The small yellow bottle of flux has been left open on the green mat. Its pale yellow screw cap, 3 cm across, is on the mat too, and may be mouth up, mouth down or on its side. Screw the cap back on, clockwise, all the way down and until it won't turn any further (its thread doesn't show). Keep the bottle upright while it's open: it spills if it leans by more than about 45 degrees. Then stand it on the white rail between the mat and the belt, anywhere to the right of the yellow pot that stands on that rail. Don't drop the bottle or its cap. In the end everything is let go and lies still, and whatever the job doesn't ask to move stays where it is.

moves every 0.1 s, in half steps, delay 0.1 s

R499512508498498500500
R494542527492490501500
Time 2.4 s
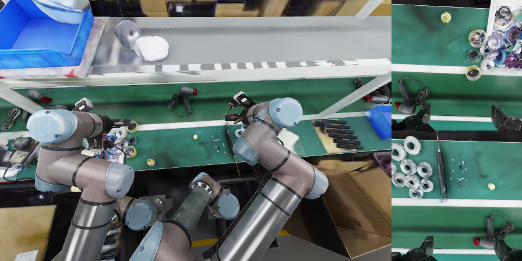C566 R555642328496588547400500492088 L419642320495588548400500491087

R483592556482480500500
R461654584472468498500
R426718605461456495500
R433686586467464495500
R397728583463456491500
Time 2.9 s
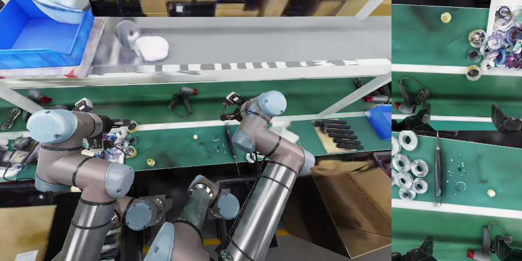C566 R551658337491593537402499480088 L419642320495588548400500491087

R363762568461450485500
R384716550469460489500
R356746530466454483500
R391680513477466486500
R371704495474460482500
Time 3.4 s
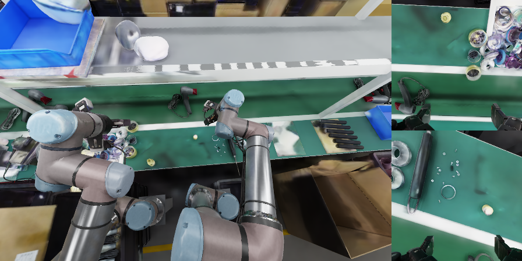C566 R534692347491598517409499459088 L419642320495588548400500491087

R363712475474458480500
R390670475479466484500
R395660465481468484500
R419624467485476487500
R444586473489484491500
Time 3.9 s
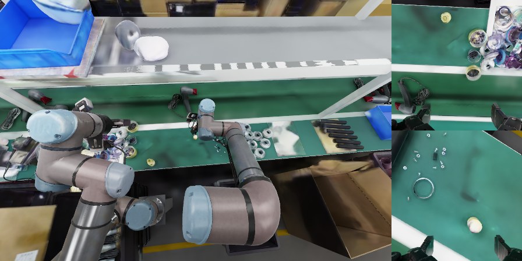C566 R516720345498600504418500442088 L419642320495588548400500491087

R466554481494490495500
R481530490496494496500
R492514495
R496508498
R498504498
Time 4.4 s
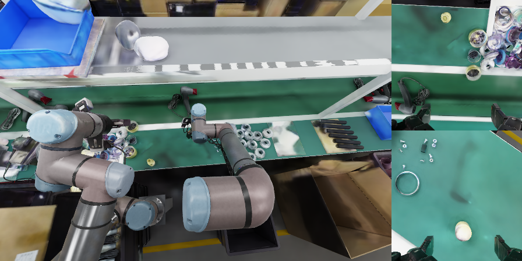C566 R511728342501600500422500438088 L419642320495588548400500491087

hold
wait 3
L502508502498498498500
L504534504493492491500
L509572507486482479500
L511618509479468464500
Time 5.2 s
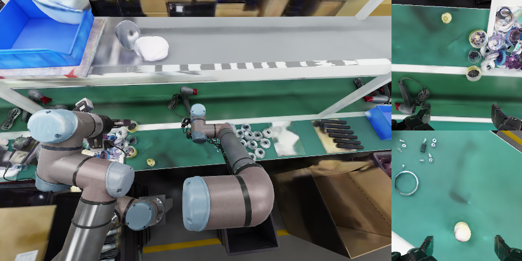C566 R510729342501600500422501437088 L419644320496588546401502489087

L515662507470454450500
L516702501462440435500
L515730489453426424500
L516748473449412414500
L516754452442402405500
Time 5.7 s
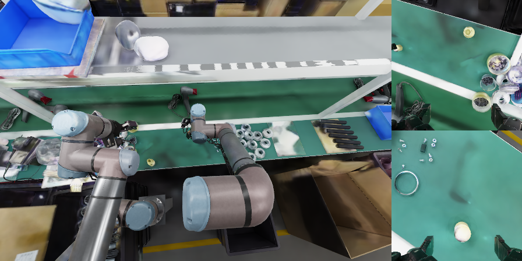C566 R510729342501600500422501437088 L422672320514594531413526459087

L519748434439394399500
L521730418437388393500
L526702405435384391500
L530670399437386391500
L532634399439390393500
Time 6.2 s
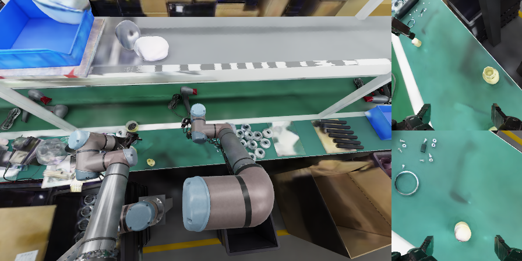C566 R510729342501600500422501437088 L424705311546586519463539416087

L532600405443398398500
L531570413450408406500
L528544425457420415500
L523526440466434431500
L516514456476452448500
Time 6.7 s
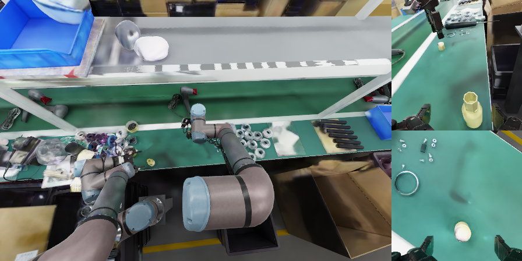C566 R510729342501600500422501437088 L429720297573561529526514405087

L510506473485470467500
L505502486492482481500
L501500494495492490500
L502500498498496496500
L500500498
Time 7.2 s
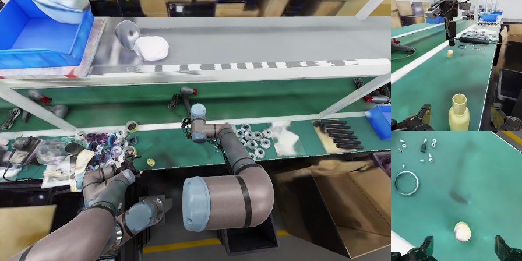C566 R510729342501600500422501437088 L431721293578551537543500410087

hold
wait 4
R500506502 L506510505
R500510502 L513520509
R500512502 L515520509
R500516500500500500485 L519526510500500500487
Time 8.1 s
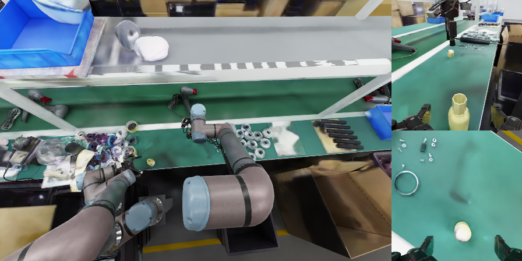C566 R510729342501600500422501437088 L431723293578551537543500410087

R500520500500500500485 L521530510500500498487
R500524500500500500485 L523534512500500498487
R500526500 L523538512
R500524500 L521534510500500500493
R498530500500500500489 L519538508500500500492
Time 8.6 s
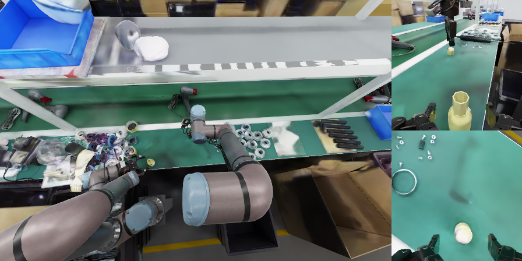C566 R510732342501600500422501437072 L434727295578550537543500410074

R498536500500500500489 L517540509500500500492
R498540500500500500489 L515540507500500500492
R498540500 L510536505500500500489
R498540500500500500492 L508532503500500500493
R498534500500500500493 L504522502
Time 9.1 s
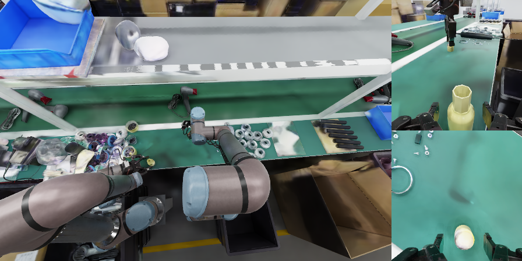C566 R510738343501600500422501437061 L436733296578551538544500410066

R498526500500500500493 L502514500
R498518500500500500493 L502508500
R500510500 L502504500
R500506500500500500460 L502502500500500498460
R500504498500500500460 L500502500500500498460
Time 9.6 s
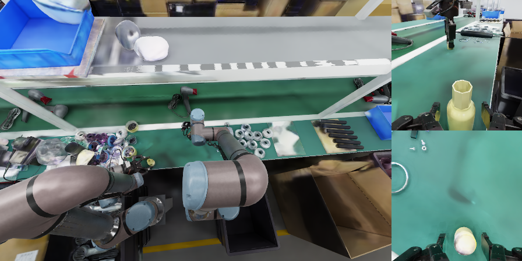C566 R510741343501600500422501437055 L437735296578551538544500410063

R500502498500500500460 L500500500500500498460
hold
R500500500500500500460 L500500500500500500460
R500500500500500500470 L500500500500500500460
R500500500500500500470 L500500500500500500460
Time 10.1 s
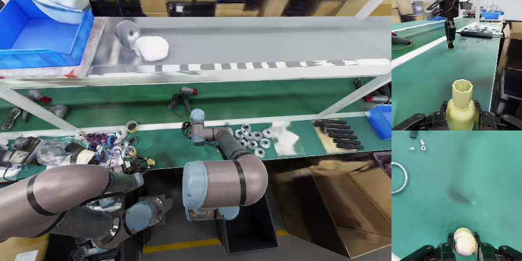C566 R510741343501600500422501437030 L437735296578550538543500410040

R500500500500500500470 L500500500500500500460
L500500500500500500460
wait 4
R500488500 L502492500
R500476500 L504484500
R500476500 L504484500
R500466502 L506480499
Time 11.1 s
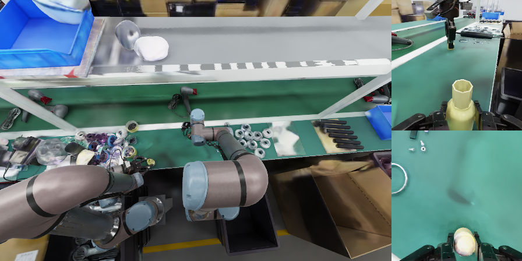C566 R510740342501600500422500437030 L437734296578550538544500410040

R500460502 L506480499
R500456502 L506478499
R500450502 L508476499
R500454502 L506478499
R500454502 L508476499
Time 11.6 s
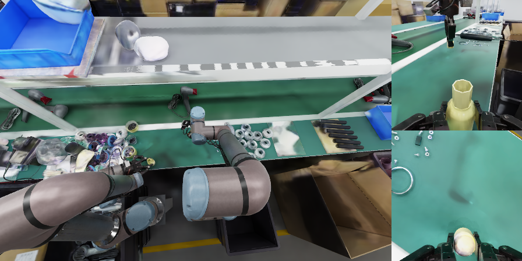C566 R510734342501600500422500437030 L438731296578550538544500410040

R500454502 L508474499
R500462502 L506478499
R500472502 L506484499
R500482502 L504490500
R500490502 L502494500
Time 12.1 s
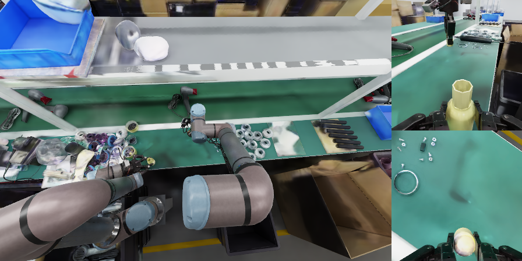C566 R510729342501600500422500437030 L438728296578550538544500410040

R500494502
R500496502
hold
hold
hold
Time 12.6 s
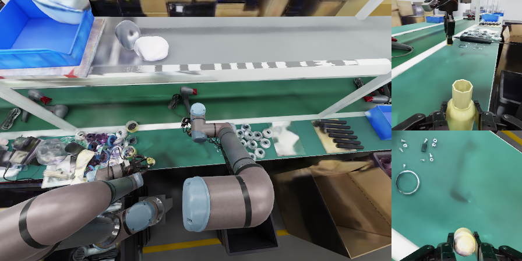C566 R510728343501600500422501437030 L439727296578550538543500410040

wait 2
R474490502
R412462503
R331426496
R259392478
R291406475
R282400456
R319416451
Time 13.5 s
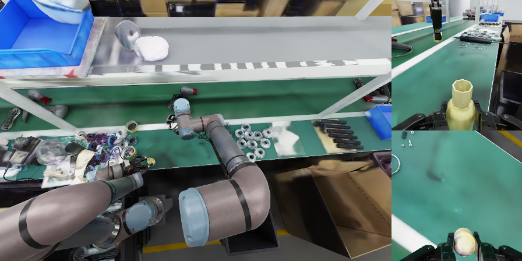C566 R487717342501600500422501437030 L439727296578550537543500410040

R368440461
R415462471
R454480482
R477492490
R490496495
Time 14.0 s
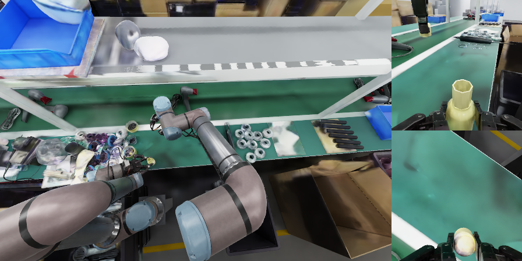C566 R468708337501600500422501437030 L439727296578550538543500410040

R494500497
hold
hold
hold
hold
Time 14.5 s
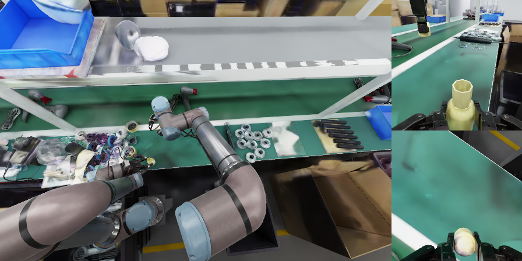C566 R467708336501600500422501437030 L439727296578550538543500410040

L503500510
L511502537498504502490
L528502576498508504490
L552504616499512506490
L583504652499516506490
L617506673498518504490
L647506676500518500490
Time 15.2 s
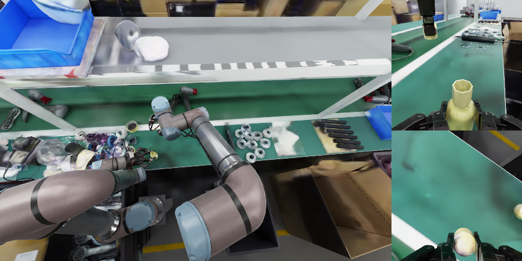C566 R467708336501600500422501437030 L445728312579552533538500408040

L664506663502516496490
L662506635501514494490
L635506597501510494490
L593504560500508496490
L557504533
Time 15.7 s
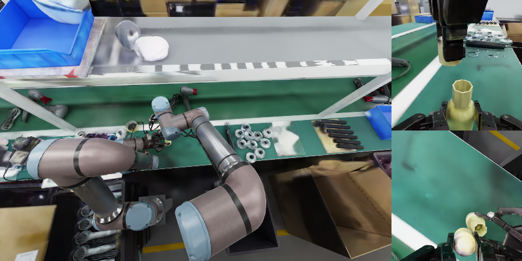C566 R467708336501600500422501437030 L467728333582551527531500405040

L531502515
L515502507
L506500503
hold
hold
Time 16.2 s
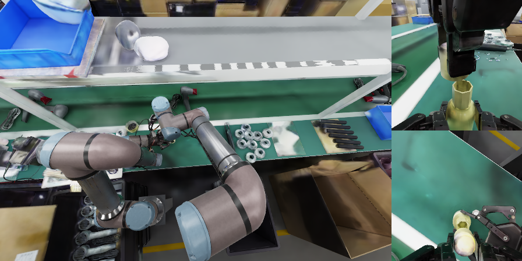C566 R467708336501600500422501437030 L471729335582550526530500405040

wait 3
R502502500
R504504498
R507512493
R509516491
R509516491
R509518493
R507520493
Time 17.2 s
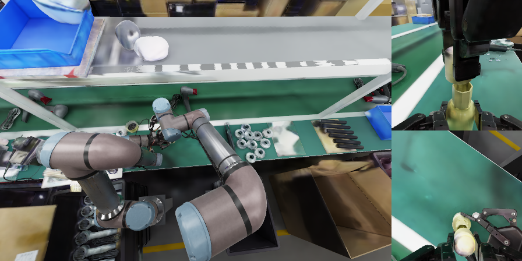C566 R468710335501600500422501437030 L471729335582550526530499405040

R508516495
R506516496
R504516498
R502516498
R502516500
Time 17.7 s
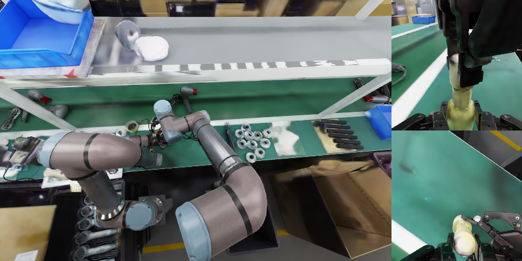C566 R469712335501600500422501437030 L471729335582550526530499405040

R502514500
R502514500
R502514500
R502514500
R502514500
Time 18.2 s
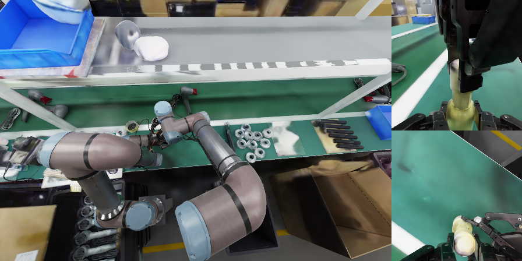C566 R469714335501600500422501437030 L471729335582550526530499405040

R502514500
R502514500
R502512500
R502512500
R502512500
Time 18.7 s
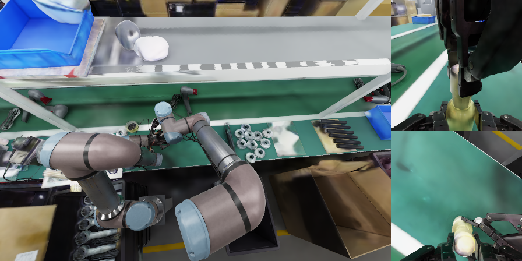C566 R469715335501600500422501437030 L471729335582550526530499405040

R502512500
R502512500
R502512500
R502510500
R502510500
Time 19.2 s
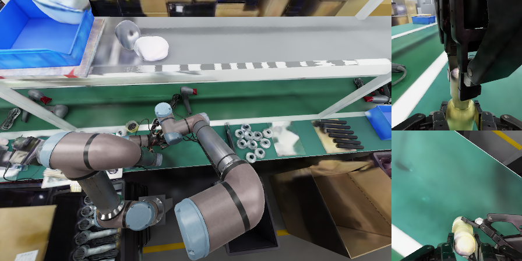C566 R469717335501600500422501437030 L471729335582550526530499405040

R502510500
R502512500
R502510500
R502508500
R502506500
